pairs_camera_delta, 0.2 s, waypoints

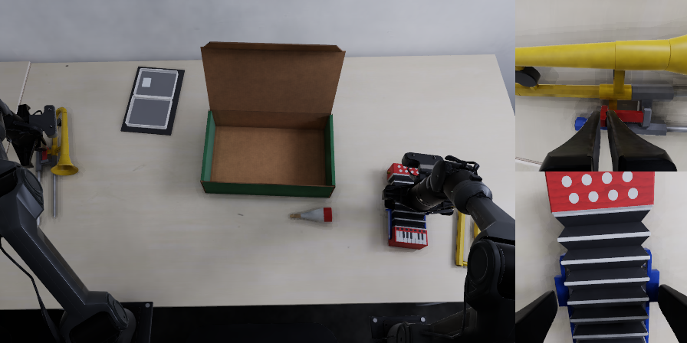R 362 81 900, 1 32 95, 99 11 -5, 98. L -568 -67 989, -2 29 96, 21 94 -28, 6. Camera 911, -1 -39 -92

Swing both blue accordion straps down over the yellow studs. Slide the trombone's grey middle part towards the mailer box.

R: position x=-3 y=+27 z=-8 rotation rx=+0.1 ry=+0.0 rz=-1.1 grip=+1 | L: position x=+3 y=+3 z=-4 rotation rx=+0.4 ry=-0.4 rz=-0.8 grip=-6
